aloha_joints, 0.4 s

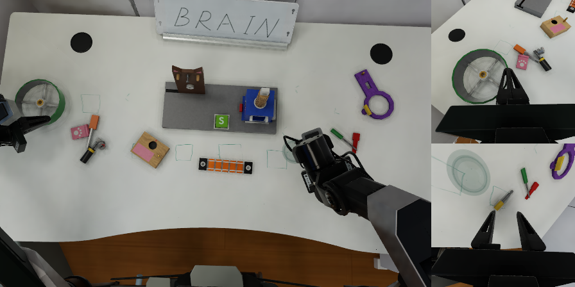R joints 28 109 -46 10 -25 3, 298 -247 68, 32 -26 -91, 32 -88 36, 48. L joints 35 138 -84 36 -58 95, 391 433 61, 42 -70 -58, -85 -52 1, 3. Camera 195 14 951, 17 1 -99, 3 -100 0
[0.607, 2.407, -1.471, 0.629, -1.016, 1.662, 0.03, 0.490, 1.907, -0.802, 0.175, -0.432, 0.056, 0.49]

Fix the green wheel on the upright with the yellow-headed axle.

[0.607, 2.407, -1.471, 0.629, -1.016, 1.662, 0.00, 0.532, 1.895, -0.675, -0.004, -0.503, 0.347, 0.50]
